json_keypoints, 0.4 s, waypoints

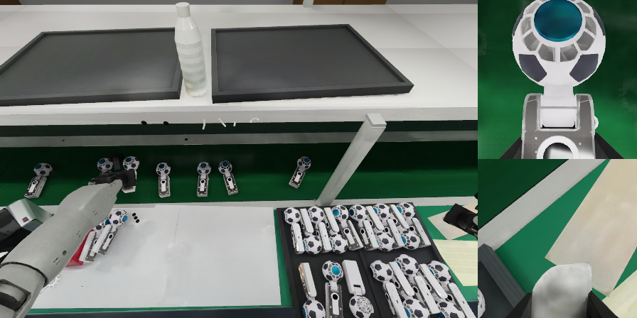R 488 -716 129, 49 -41 -77, -65 -76 -1, 34. L 683 538 93, 67 16 -73, 21 -98 -2, 43. Base. Camera 160 59 862, 63 0 -78, 0 -100 0
{"right": {"points": [428.7, -666.8, 220.7, 505.7, -695.5, 129.1, 470.5, -736.9, 128.6]}, "left": {"points": [603.2, 519.6, 180.7, 689.6, 507.8, 92.5, 676.6, 569.1, 93.9]}, "base": [0.0, 0.0, 0.000]}

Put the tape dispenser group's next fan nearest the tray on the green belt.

{"right": {"points": [437.0, -712.8, 194.4, 507.5, -752.0, 101.9, 469.8, -786.7, 102.1]}, "left": {"points": [612.2, 519.0, 150.7, 699.1, 508.7, 63.3, 685.9, 566.4, 63.5]}}
